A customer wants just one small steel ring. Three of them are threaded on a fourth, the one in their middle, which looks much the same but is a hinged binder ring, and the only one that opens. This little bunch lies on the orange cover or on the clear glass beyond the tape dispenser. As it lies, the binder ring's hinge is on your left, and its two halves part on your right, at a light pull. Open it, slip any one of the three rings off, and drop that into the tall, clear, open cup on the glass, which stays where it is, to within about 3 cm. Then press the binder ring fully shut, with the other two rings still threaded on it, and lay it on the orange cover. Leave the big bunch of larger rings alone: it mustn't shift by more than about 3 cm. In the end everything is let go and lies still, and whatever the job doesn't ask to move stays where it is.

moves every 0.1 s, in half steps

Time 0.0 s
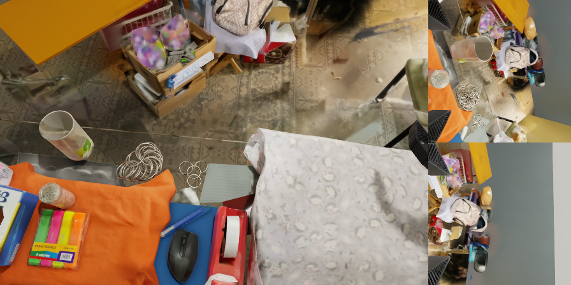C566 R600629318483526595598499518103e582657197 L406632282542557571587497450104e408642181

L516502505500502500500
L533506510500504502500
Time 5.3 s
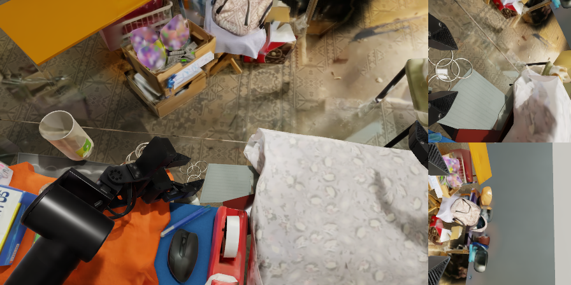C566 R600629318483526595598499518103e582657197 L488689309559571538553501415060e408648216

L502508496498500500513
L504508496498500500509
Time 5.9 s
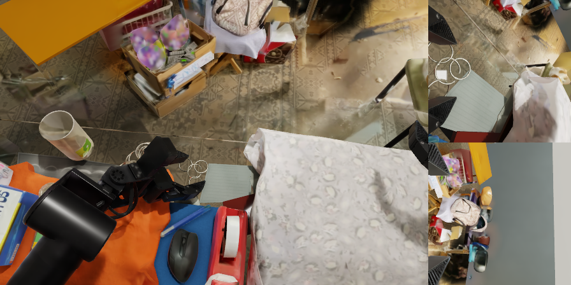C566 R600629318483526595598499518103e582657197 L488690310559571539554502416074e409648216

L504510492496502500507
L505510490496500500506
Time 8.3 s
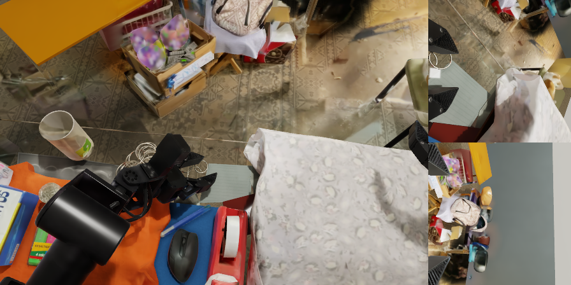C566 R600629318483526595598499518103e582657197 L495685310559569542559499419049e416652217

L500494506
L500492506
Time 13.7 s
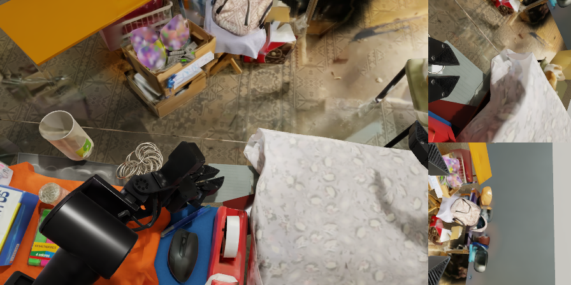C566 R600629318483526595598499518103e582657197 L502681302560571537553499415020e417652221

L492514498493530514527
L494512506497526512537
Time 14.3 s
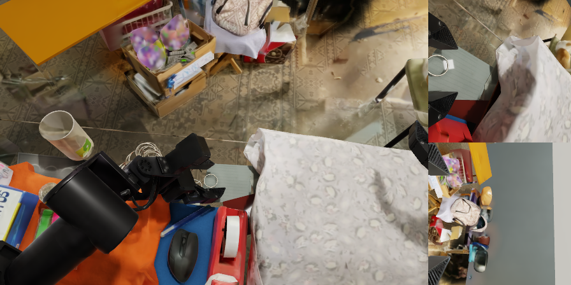C566 R600629318483526595598499518103e582657197 L501683303559577525539500408061e411646231

L500504498
hold
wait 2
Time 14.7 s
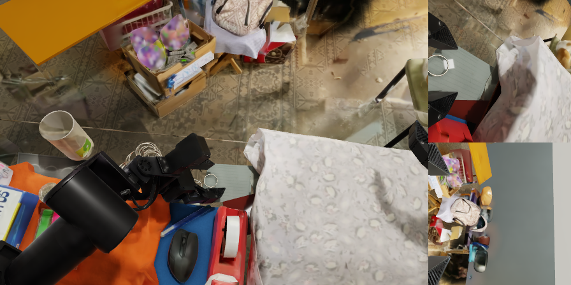C566 R600629318483526595598499518103e582657197 L501684303559577525539500408061e411646231

L498500494500502500484
L499498488500502500484
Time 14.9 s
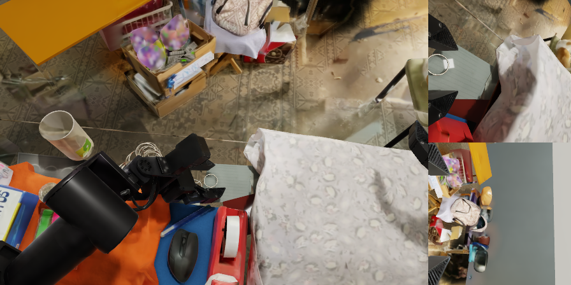C566 R600629318483526595598499518103e582657197 L501683302560577524538500408054e410646231

L497506488500500502470
L497514488500500502478
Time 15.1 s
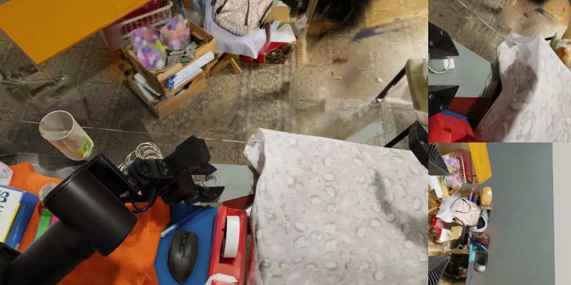C566 R600629318483526595598499518103e582657197 L501684301559577524538500408038e410646230

L498520492500500500468
L498522492500500500477
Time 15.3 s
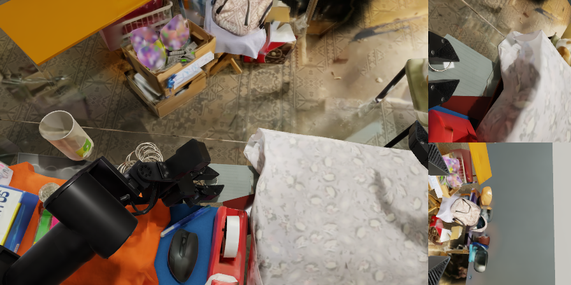C566 R600629318483526595598499518103e582657197 L501685301560576524538500407021e410646229

L496520496500500502485
L496516498500500502495
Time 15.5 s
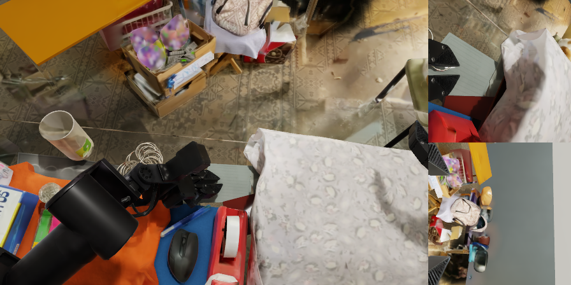C566 R600629318483526595598499518103e582657197 L501687300559577524538500407012e410646228

L498514498
L498514498
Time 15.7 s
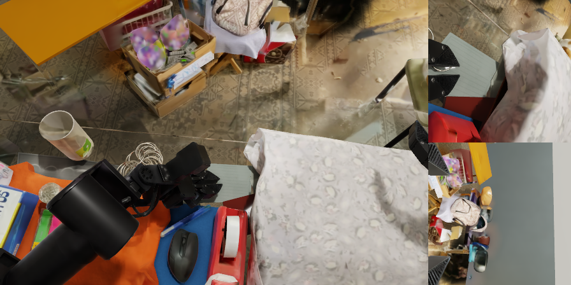C566 R600629318483526595598499518103e582657197 L501688300559577525538500407011e410646228

L498510498
L498506498
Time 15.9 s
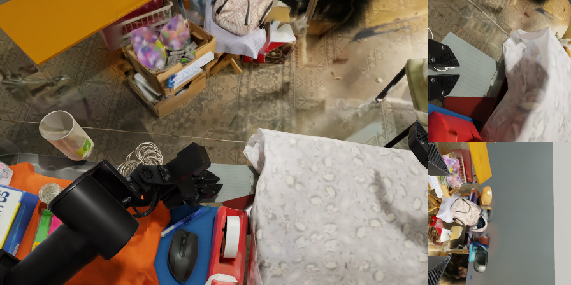C566 R600629318483526595598499518103e582657197 L501688301559577525538500407011e410646228

L496506498
L496506498
L496506498
L496504498
L498504498
L498504498
L498504498
L498504498
L498504498
L498504498
L498504498
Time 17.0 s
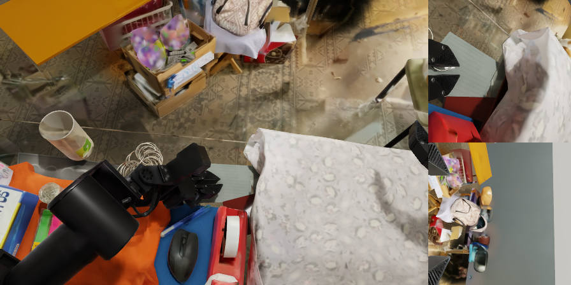C566 R600629318483526595598499518103e582657197 L501688301559577525538501407011e409646228

L498504498498500500489
L498504498498500500489
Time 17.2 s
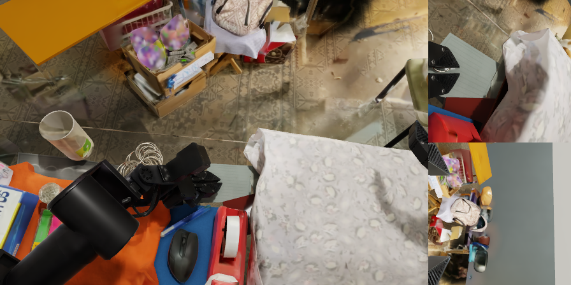C566 R600629318483526595598499518103e582657197 L501688301559577525538501407007e409646228

L498504496498500500493
L500504494
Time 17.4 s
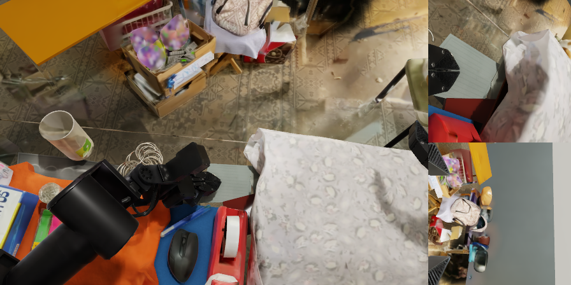C566 R600629318483526595598499518103e582657197 L501688301559577525538501408001e409646228

L500504494
L500504494
L500504494
L500504494
L500504494
L500504494
L500504494
L500504494
L500504494
L500504494
L500504494
L500504494
L500504494
L500504494
L500504494
L500498496
L500494496
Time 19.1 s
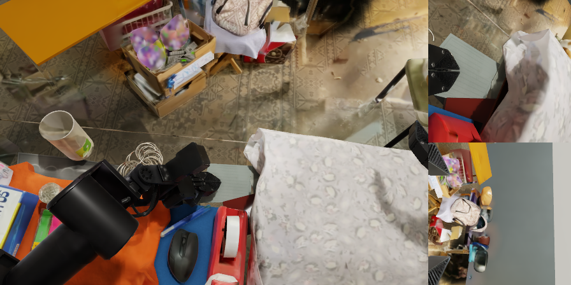C566 R600629318483526595598499518103e582657197 L501688301559577525538501408001e409646228

L500484498
L502474500
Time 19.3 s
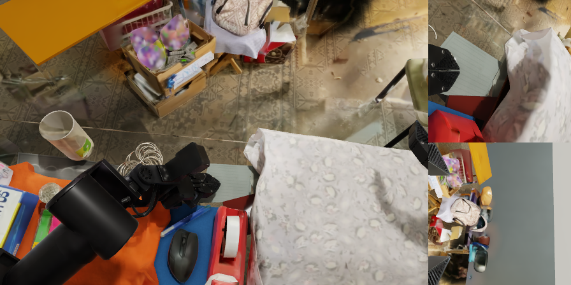C566 R600629318483526595598499518103e582657197 L500688300559577524538499408001e409646228

L504468504
L505462510
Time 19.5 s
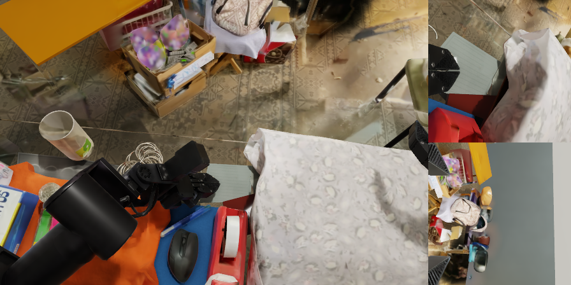C566 R600629318483526595598499518103e582657197 L500686299558578523538499408001e409646229

L506472508
L505480510
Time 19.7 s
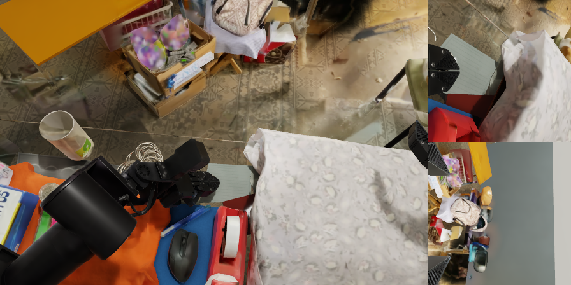C566 R600629318483526595598499518103e582657197 L500684300558578523538499408001e410645230

L506488506
L506488506
L506488506
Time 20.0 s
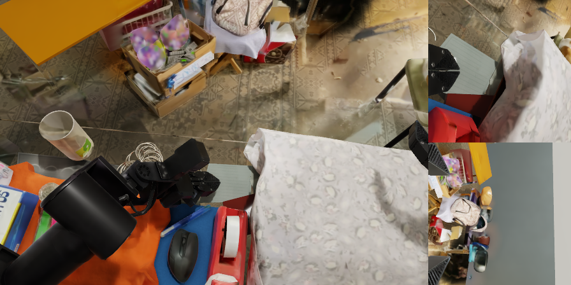C566 R600629318483526595598499518103e582657197 L500684300559578524538499408001e410645230

L506488506
L504492504
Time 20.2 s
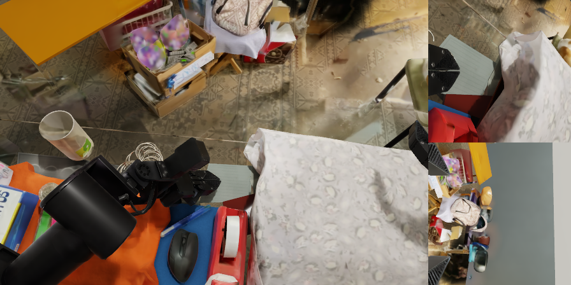C566 R600629318483526595598499518103e582657197 L500683300559577524538500408001e410646230

L502496502
hold
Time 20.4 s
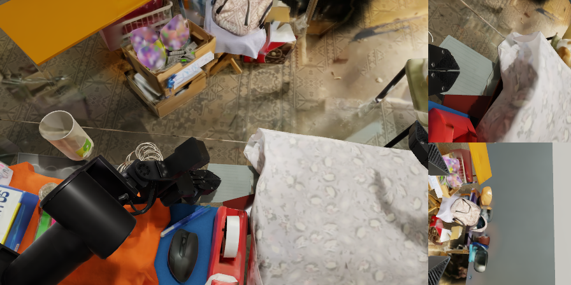C566 R600629318483526595598499518103e582657197 L501683300559577524538500408001e410645230

hold
hold
L494478508
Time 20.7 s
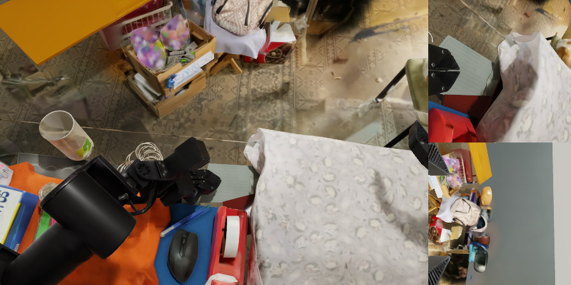C566 R600629318483526595598499518103e582657197 L501683300559577524538500408001e410645230

L487458515
L468426534
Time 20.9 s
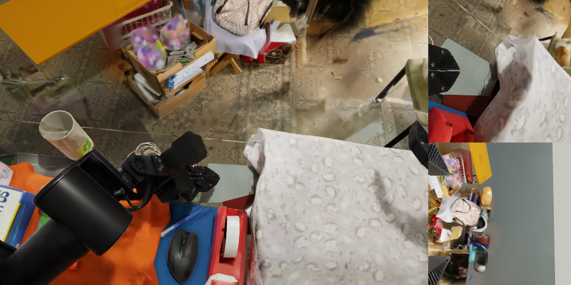C566 R600629318483526595598499518103e582657197 L499678301560577523537498407001e409644233

L453406541
L431398550
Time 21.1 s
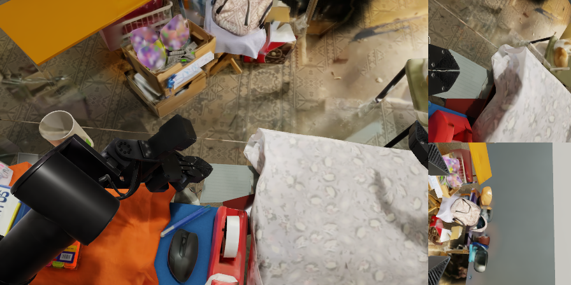C566 R600629318483526595598499518103e582657197 L496671304560577522537498407001e408641237

L419402547
L403418542
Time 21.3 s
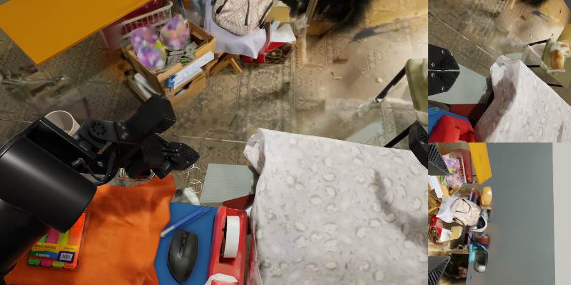C566 R600629318483526595598499518103e582657197 L486659308560576523537499407001e402634240

L395428540
L384442535
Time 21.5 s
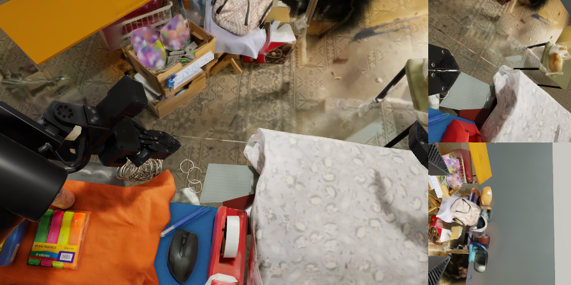C566 R600629318483526595598499518103e582657197 L477652311560576523537499407001e396629239

L378452533502494504499
L370472524498490508499
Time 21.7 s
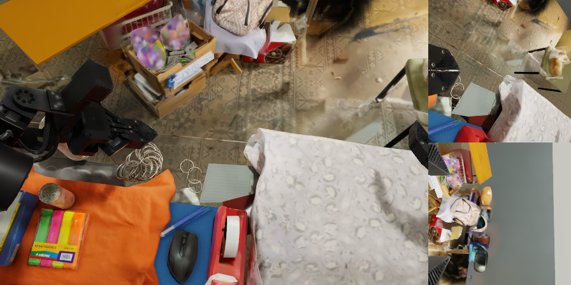C566 R600629318483526595598499518103e582657197 L465647314559577525538500408001e390623236

L371482520493488510499e448434465
L371494520491484513499e456434469
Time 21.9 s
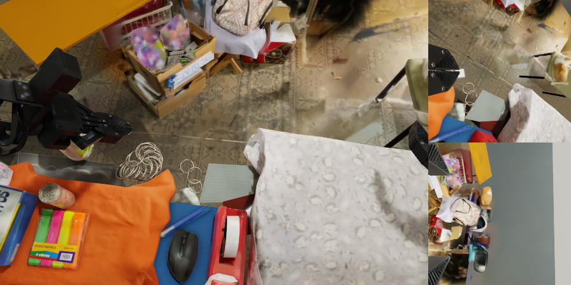C566 R600629318483526595598499518103e582657197 L456646316557578525540499408001e386618233

L367500520491480517499
L373510518491480517499
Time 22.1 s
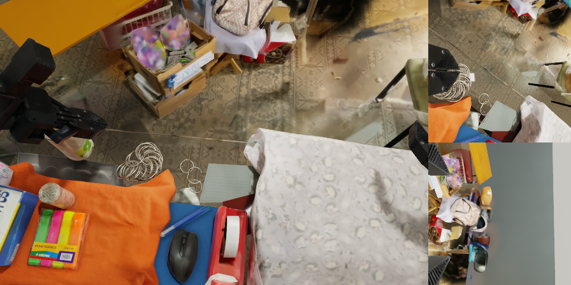C566 R600629318483526595598499518103e582657197 L443645318551582526546499411001e382612231

L375518518491480517499
L395526516491482515499
